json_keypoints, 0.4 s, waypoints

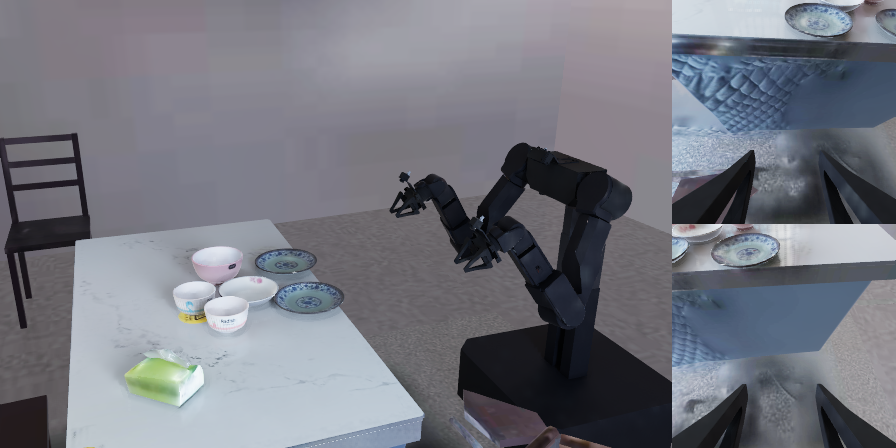R 600 -236 105, 85 0 -52, -2 -100 -3, 52. L 598 229 102, 85 -3 -53, 1 -100 6, 51. Base. Camera 1480 1718 841, -30 -89 -34, -95 32 0
{"right": {"points": [498.1, -236.0, 167.9, 601.1, -200.4, 106.2, 599.5, -272.1, 103.8]}, "left": {"points": [496.6, 231.9, 165.5, 598.5, 193.2, 104.1, 598.0, 264.1, 99.7]}, "base": [0.0, 0.0, 0.000]}

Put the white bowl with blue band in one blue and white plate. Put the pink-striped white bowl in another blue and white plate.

{"right": {"points": [492.6, -232.9, 262.2, 595.9, -205.8, 200.5, 594.9, -263.2, 200.3]}, "left": {"points": [491.1, 233.4, 261.7, 593.8, 204.2, 200.0, 593.6, 261.1, 198.9]}}
